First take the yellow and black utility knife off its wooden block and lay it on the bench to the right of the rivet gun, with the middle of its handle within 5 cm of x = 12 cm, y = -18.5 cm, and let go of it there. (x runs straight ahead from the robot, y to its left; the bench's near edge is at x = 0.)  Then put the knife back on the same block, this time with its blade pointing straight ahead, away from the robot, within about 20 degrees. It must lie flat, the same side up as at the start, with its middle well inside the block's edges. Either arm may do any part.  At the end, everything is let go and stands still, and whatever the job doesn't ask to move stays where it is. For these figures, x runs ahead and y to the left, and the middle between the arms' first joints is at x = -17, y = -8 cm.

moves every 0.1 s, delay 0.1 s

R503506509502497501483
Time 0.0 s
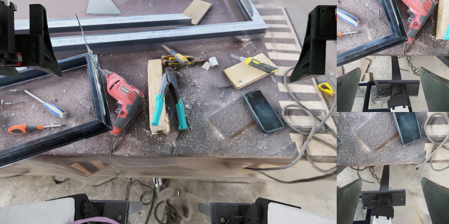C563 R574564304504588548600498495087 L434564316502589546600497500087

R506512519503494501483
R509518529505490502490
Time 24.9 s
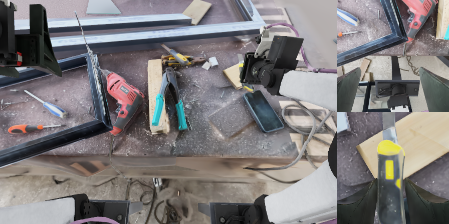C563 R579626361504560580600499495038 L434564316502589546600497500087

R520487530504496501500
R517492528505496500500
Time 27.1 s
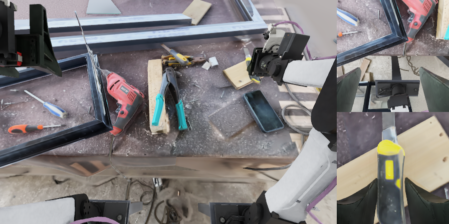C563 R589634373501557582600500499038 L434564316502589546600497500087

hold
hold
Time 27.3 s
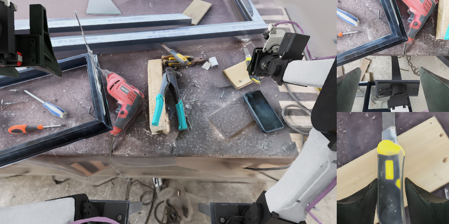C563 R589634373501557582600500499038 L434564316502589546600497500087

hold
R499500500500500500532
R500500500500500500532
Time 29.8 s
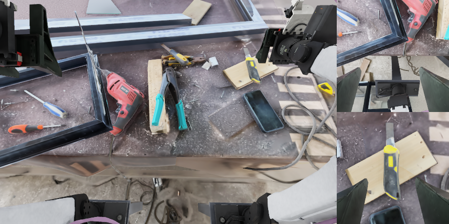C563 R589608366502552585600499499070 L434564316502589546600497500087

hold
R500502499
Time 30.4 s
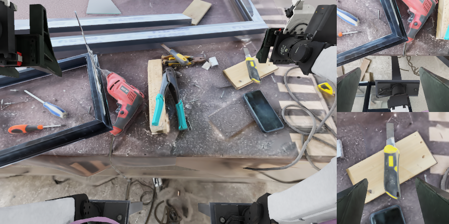C563 R589608365502553585600499499070 L434564316502589546600497500087

hold
hold
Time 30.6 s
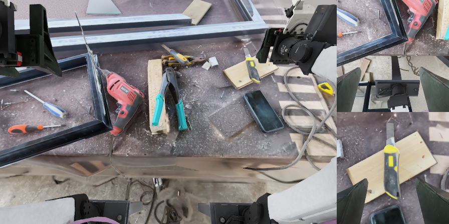C563 R589608365502553585600499499070 L434564316502589546600497500087

hold
hold
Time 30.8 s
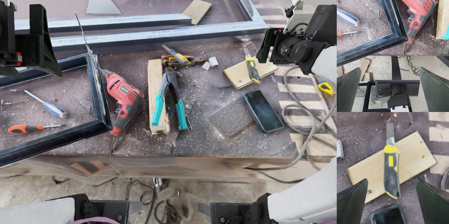C563 R589608365502553585600499499070 L434564316502589546600497500087

hold
hold
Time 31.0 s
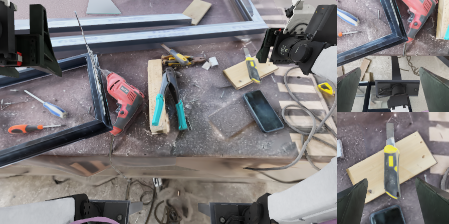C563 R589608365502553585600499499070 L434564316502589546600497500087

hold
hold
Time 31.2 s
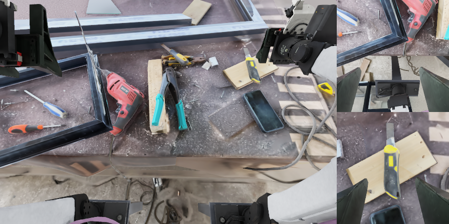C563 R589608365502553585600499499070 L434564316502589546600497500087

hold
hold
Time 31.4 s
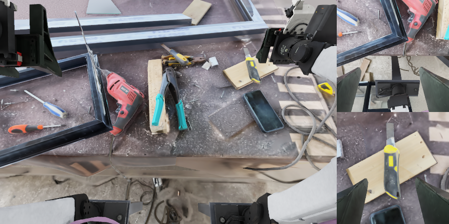C563 R589608365502553585600499499070 L434564316502589546600497500087

done
